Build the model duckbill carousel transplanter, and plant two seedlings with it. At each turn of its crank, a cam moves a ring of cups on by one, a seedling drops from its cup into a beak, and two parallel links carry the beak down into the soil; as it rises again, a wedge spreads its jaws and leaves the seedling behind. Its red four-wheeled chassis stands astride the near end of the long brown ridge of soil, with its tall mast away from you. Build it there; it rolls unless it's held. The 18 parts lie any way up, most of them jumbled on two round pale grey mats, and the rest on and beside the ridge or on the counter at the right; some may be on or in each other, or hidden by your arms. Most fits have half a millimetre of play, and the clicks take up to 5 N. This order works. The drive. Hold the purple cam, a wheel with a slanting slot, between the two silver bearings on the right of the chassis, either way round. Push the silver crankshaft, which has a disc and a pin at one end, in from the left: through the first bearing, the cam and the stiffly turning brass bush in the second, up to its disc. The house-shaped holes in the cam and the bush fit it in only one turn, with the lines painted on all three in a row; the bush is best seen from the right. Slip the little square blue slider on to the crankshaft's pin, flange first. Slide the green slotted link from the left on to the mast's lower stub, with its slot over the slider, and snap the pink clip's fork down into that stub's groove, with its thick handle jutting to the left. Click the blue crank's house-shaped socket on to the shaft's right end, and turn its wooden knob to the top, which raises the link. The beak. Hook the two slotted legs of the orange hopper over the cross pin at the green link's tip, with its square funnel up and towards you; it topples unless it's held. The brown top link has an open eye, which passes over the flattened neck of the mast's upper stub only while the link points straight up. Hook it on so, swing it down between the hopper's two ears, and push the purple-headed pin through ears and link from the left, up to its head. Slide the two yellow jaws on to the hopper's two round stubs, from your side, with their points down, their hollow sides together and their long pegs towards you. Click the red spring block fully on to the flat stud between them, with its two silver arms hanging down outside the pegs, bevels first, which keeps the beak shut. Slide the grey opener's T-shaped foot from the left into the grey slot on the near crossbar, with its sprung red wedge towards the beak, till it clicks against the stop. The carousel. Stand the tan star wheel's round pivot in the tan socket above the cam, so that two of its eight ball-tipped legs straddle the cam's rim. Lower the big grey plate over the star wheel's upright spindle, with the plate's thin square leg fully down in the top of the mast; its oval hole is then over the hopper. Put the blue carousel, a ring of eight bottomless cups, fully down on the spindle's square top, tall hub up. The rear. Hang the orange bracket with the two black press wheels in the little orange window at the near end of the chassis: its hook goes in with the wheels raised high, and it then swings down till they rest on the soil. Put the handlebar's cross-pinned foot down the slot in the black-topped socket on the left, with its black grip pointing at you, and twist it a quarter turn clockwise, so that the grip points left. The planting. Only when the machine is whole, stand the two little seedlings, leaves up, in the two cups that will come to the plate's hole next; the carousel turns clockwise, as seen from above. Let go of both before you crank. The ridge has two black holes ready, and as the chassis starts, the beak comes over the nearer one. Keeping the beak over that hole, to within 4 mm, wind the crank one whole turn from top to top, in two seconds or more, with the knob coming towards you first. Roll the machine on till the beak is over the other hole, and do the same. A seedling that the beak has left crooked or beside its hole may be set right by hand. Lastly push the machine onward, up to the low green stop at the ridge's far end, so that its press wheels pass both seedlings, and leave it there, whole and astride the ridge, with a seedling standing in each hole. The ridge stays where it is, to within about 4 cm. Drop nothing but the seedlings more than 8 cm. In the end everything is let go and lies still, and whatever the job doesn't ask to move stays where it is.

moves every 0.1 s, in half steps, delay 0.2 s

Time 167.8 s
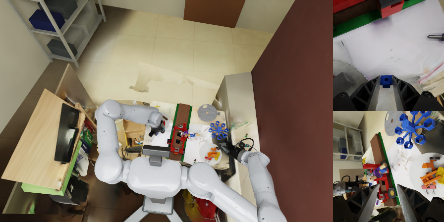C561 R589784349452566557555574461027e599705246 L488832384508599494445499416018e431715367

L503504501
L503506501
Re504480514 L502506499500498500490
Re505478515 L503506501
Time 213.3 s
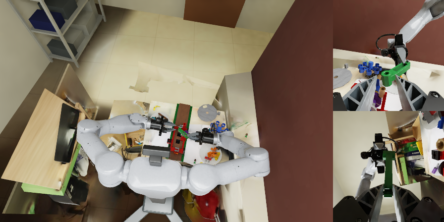C561 R537785364401506511503597477012e609721308 L521785377599510490492484402029e400737349

L492498501
L492498501
L491498500
L491500500
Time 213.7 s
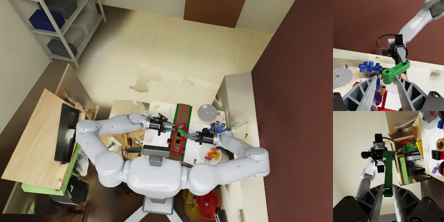C561 R537785364401506511503597477012e609721308 L520785377599510491492484402029e399737348

L491500500
L492500501
L496500502
hold
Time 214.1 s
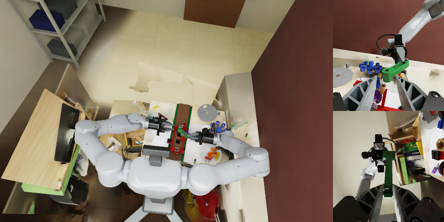C561 R537785364401506511503597477012e609721308 L518785377599510490492484402029e398736348

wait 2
R498502501500500496490 L488498499496498502500
R495506502501502493490 L476496495494494505500
R494502505503502492490 L469496494494492505500
R493504503504502489490 L470494496493492503500
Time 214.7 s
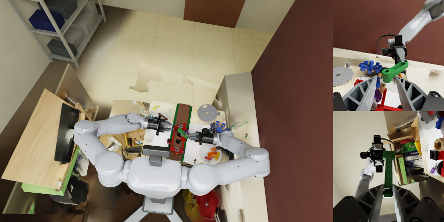C561 R537785364401508511505597477012e610720308 L516784377599511491493482402029e397736347

R495502504503502492490 L479498496495494502500
R495504504501500493490e499486503 L479498496495494504500
R495506504501500488490e500484504 L475498494494494505500
R492506506503500488490 L472496495493494503500
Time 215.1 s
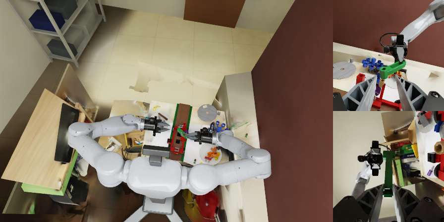C561 R536786364402513512510597478012e610719306 L511784376599513496499478402029e392733342

R492502506504502489490 L472496495493492503500
R494506505502502490490 L470496496493492503500
R495504504502502490490 L470494496493494503500
R494506505503502488490 L472496495494494505500
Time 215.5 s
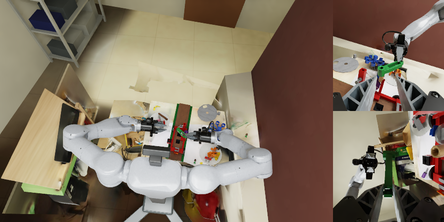C561 R534787365403521513518596479012e610717306 L505783375599515500504473404029e388731338

R497502503503502492490 L483496497495496504500
R497502503502502495490 L483496497495496502500
R495508504502502490490e499488503 L476496495493494503500
R493506503501502488490e499486503 L469498494494492505500
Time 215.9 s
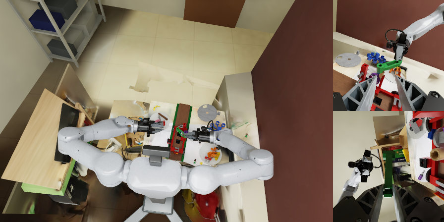C561 R533788366405526514523595481012e611716304 L501782374598518503509469405029e384728333

R491504504503500488490 L470496496494492505500
R492504506504500489490 L472496495493492503500
R494506505502502490490 L472496495493492503500
R494506505501502488490 L472496495493494503500
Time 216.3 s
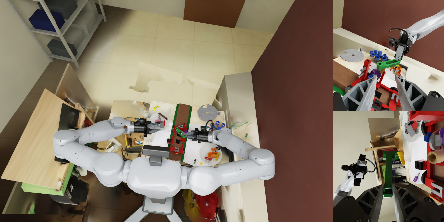C561 R532790367407533516530594482012e611714304 L495781373597521507514465408029e381726328

R497502503501502493490 L481496497496496502500
R497502503501502493490 L481498497495496504500
R495508504502502490490 L476498495494494505500
R494504505504502489490 L472494495493492503500
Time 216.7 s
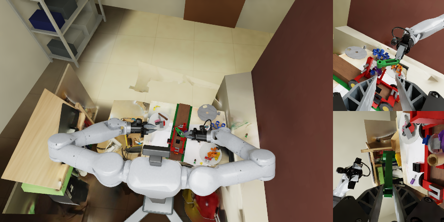C561 R531791368409539517536592482012e611713303 L490781373597524510519461410029e378724323

R494506505501502488490 L472494495493492503500
R494504505502502490490 L472496495493492503500
R493506503504500489490 L472496495493494503500
R495506502501502488490 L471496493494494505500
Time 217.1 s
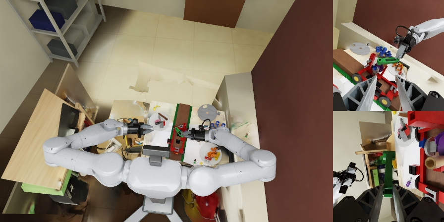C561 R530792369413545519542589483012e611713302 L484780372595527514525457413029e376721317

R496502502501502493490 L481496497497496503500
R495502504501500493490 L482494499496494502500
R495508504502502490490 L477494497493494503500
R494506505504502489490 L472494495494494505500
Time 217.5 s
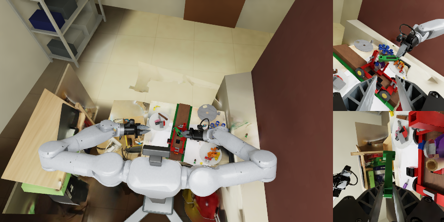C561 R529793369416550520547586484012e611712302 L480780371594530516529454416029e374719312

R493506503501502488490 L472492497495492504500
R494506505501502488490 L472492497493492503500
R493504503502500490490 L471494498493494503500
R493506503501500488490 L471494498495494502500
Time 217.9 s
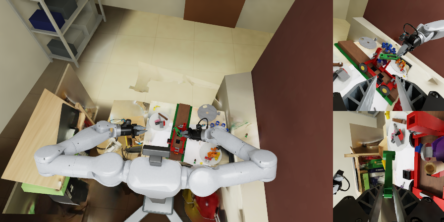C561 R528795370420556523554583484012e611711302 L474779370592534519534451420029e373717306

R495504502501500493490 L482494499496494502500
R495502502501500493490 L483494497497494503500
R495504504502502490490 L476494495495494504500
R491504504503502488490 L471494498494494505500
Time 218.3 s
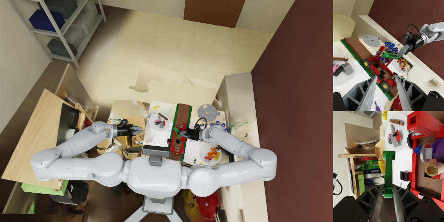C561 R527796371424560523559580485012e611711303 L469778369591536521539448424029e373716300

R491504504503502488490 L471494498493494503500
R491504504502500490490 L472492497495492502500
R494504505502500490490 L472494497494492505500
R494506505501500488490 L472494497494494505500
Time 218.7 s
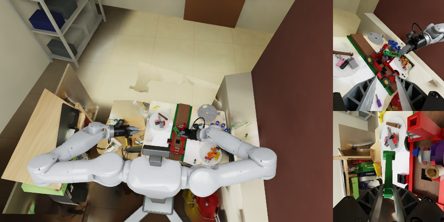C561 R526797371429566526564575485012e610710304 L463778368589540523544445428029e373714295

R495502502501500493490 L482494499
R490508507503502483490 L494496501
R486516513507504471490
R480510505505500476490
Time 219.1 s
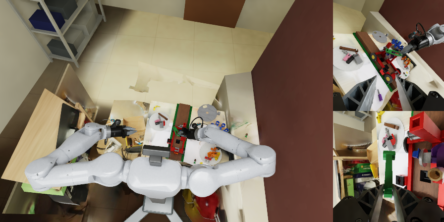C561 R525799373434570527569570485012e609708307 L459777368587543525548444432029e373713290

R482510504505500476490
R484516509507504471490
R481512502503500477490
R479516498501500478490
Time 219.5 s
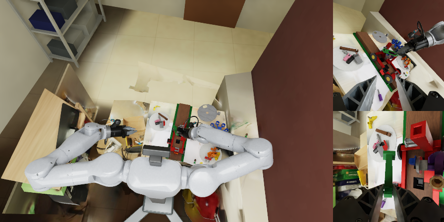C561 R523801376450580533581557485012e606705315 L459777368587543525548444432029e373713290

R482520508504504470490
R480516500503500477490
R478514501503498477490e457500556
R485518507504504470490
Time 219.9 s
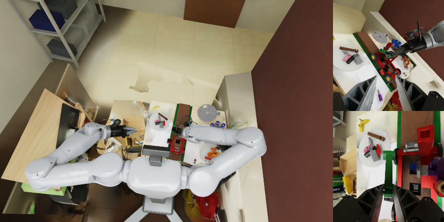C561 R520804378466586537589542484012e599702327 L459777368587543525548444432029e373713290

R481514502505502476490
R480516500504500479490
R486516504503502477490
R485514505503500477490
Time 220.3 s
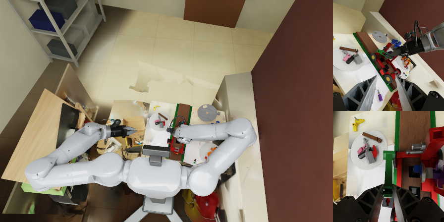C561 R517806379480589540595528484012e591702336 L459777368587543525548444432029e373713290

R488510503502500484490
R490510502502500484490
R495512504503502481490
R490512502503502481490e456516529
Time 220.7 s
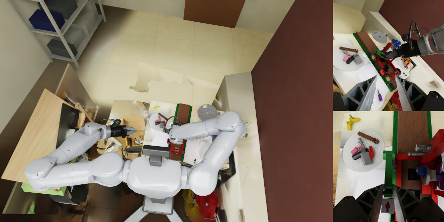C561 R515809380495590543597514482012e579702346 L459777368587543525547444432029e373713290

R492512501503502483490e460518524
R493508499500500491490
R503504497
R510502498
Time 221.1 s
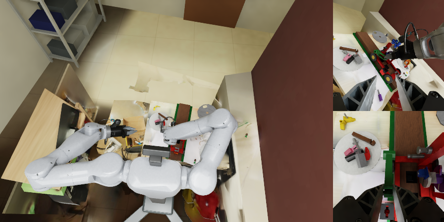C561 R514811382506589545598503481012e572704351 L459777368587543525547444432029e373713290

R514504498
R512504497501502497490
R512502497
R511502495
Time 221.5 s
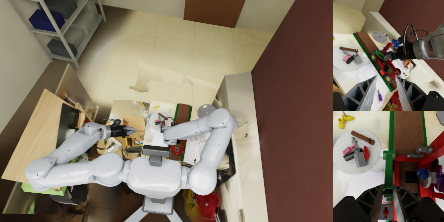C561 R515812382506589545598502481012e572705351 L459777368587543525547444432029e373713290

R512502497
R510502498
R510500498498500496490
R510500498
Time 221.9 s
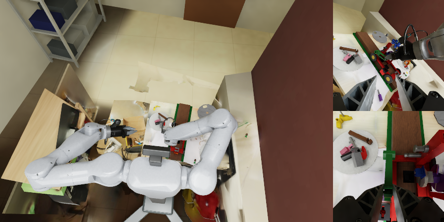C561 R516812381507589545598502481012e572705351 L459777368587543525547444432029e373713290

R511502500
R513502499
R512502497
R510500498501502497490
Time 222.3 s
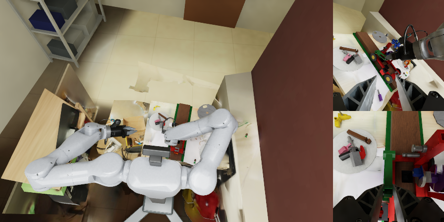C561 R517812381508589545598501481012e572705350 L459777368587543525547444432029e373713290

R510500498
R510500498
R508500499
R506500499
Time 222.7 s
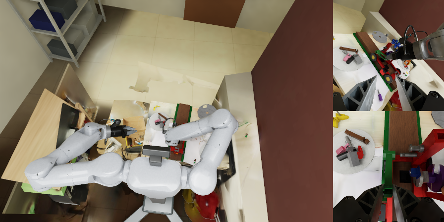C561 R518813381508589545598501481012e573705350 L459777368587543525547444432029e373713290

R504500500
R504500500
hold
hold
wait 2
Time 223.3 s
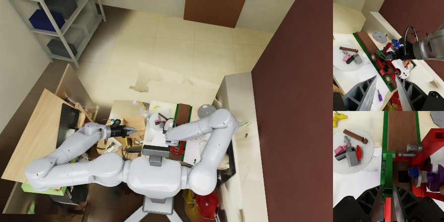C561 R519813381509589545598500480012e573705350 L459777368587543525547444432029e373713290

hold
R503498501
R504498500
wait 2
R502500499
R504500498
R504500498
R504500500
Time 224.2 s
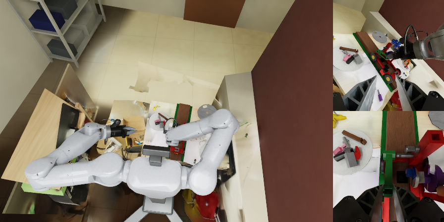C561 R520813381509589545598500480012e573704350 L459777368587543525547444432029e373713290

R506500499
R505500498
R504500498
R504500498
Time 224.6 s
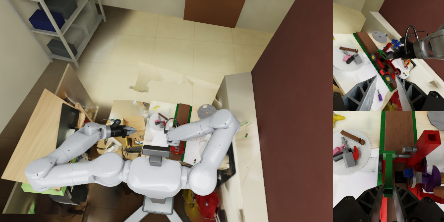C561 R521813380509589545598500480012e574704349 L459777368587543525547444432029e373713290

R505500498
R506500499
R506502499
R505500498
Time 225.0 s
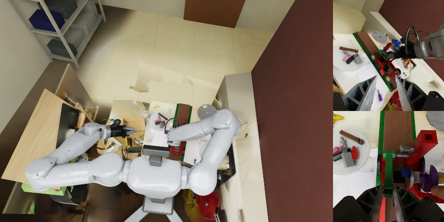C561 R522812380509589545598500480012e575704349 L459777368587543525547444432029e373713290

R507500497
R506500499
R505502498
R505500498
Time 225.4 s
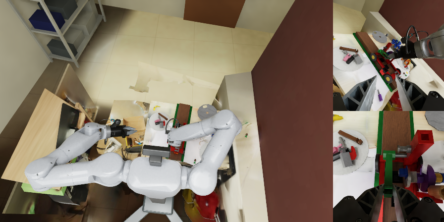C561 R523812380509589545598500480012e576703348 L459777368587543525547444432029e373713290

R505500498
R505500498
R504500498
R505502498
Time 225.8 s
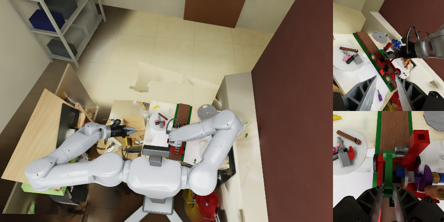C561 R524812380509589545598500480012e577703348 L459777368587543525547444432029e373713290

R505502498
R505500498
R505500498
R505500498
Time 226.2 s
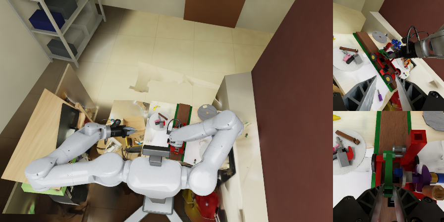C561 R525813380509589545598500480012e578703347 L459777368587543525547444432029e373713290

R505500498
R506500499
R506500499
R504500498
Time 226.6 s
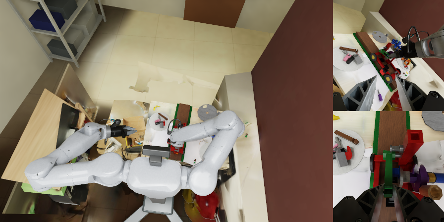C561 R526812379509589545598500480012e579703347 L459777368587543525547444432029e373713290

R504500498
R505500498
R506500499
R508500499
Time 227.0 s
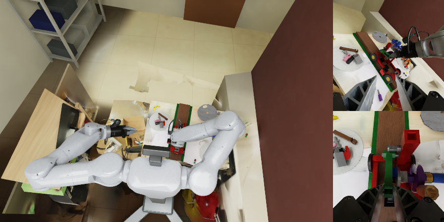C561 R527812379509589545598500480012e579702346 L459777368587543525547444432029e373713290

R505500498
R505500498
R504500498
R506500499
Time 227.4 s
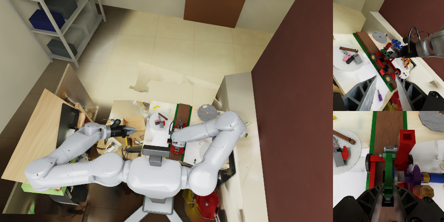C561 R529812379509589545598500480012e580702345 L459777368587543525547444432029e373713290

R504500498
hold
hold
hold
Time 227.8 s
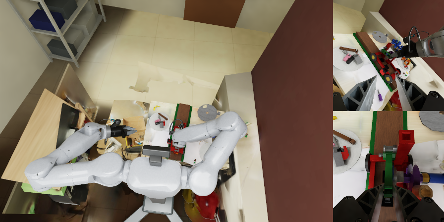C561 R529812379509589545598500481012e581702345 L459777368587543525547444432029e373713290

R502502499499502498514 L503508507495496502513
R502502499499502498513 L509516516492492506513
R500500500500500500510 L514518518492490506508
L512512512495494504500
L511514510494496505500
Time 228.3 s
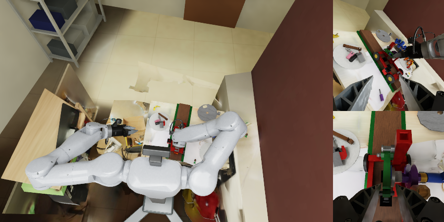C561 R530812379510589545598499480023e581702345 L460779370584547527552443437041e373713292

L511518515492492506500
L513518518492492506500
L514518516489492505500
L513518518490492507500
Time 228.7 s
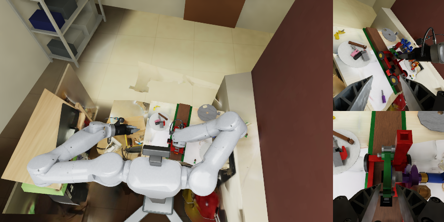C561 R530812379510589545598499480023e581702345 L462782373581551529558442443042e373714296

L508512514495494504500
R498492496 L508512514495494504500
R498482490 L509518516492492506500
R498474490 L514520516492492506500
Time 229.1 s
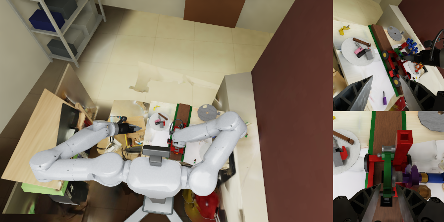C561 R529812378509589545598500480023e581701345 L464785376577556530563441450042e373716300

R498474490 L511520519492492506500
R498474490 L512520521490492507500
R499482494 L507512515494494505500
R503480497502500504500 L508510512495496504500
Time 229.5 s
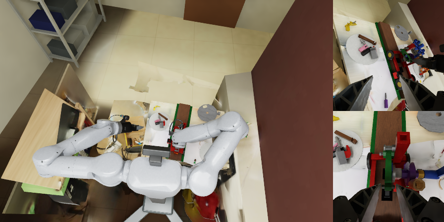C561 R529808376509589545598500481023e582699343 L466790380572562531569440459042e373717305

R506474495501500506500 L507516516494492505500
R507470492499498507500 L510516517494492505500
R510470493499498507500 L510516517494492505500
R510472493501500508500 L511516519494492505500
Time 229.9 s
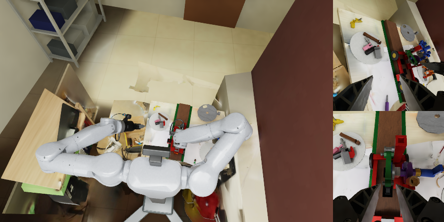C561 R529804375506589545598502482023e585696340 L467793382569566531573441466042e374718311

R510472493501502508500 L511516519494494505500
R506480495 L506510513495496502500
R512486497501500508500 L507510515495494502500
R516488493499496512500 L506518519492492506500
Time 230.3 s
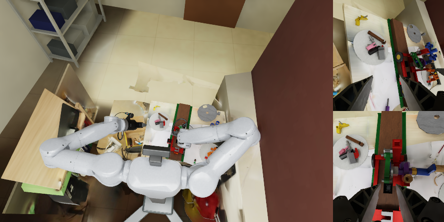C561 R530799373501589545598507482023e592694333 L469796385565569531576441472042e375720316

R524486494499498513500 L512520521493492508500
R523482498502500514500e552518426 L512518521493490508500
R522484495500500515500e551524422 L512518521492490506500
R516490497500502511500 L507512516495494502500
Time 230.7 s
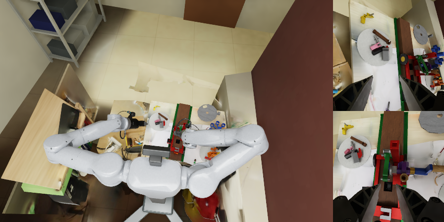C561 R533796372493589545598515486023e599694323 L471799388560574531580443481042e377721322

R517490499502502510500 L507512516494494505500
R519490494501500513500 L508518518492492506500
R524488494502500514500 L514518522492492506500
R524488496503500516500 L510520522492490506500
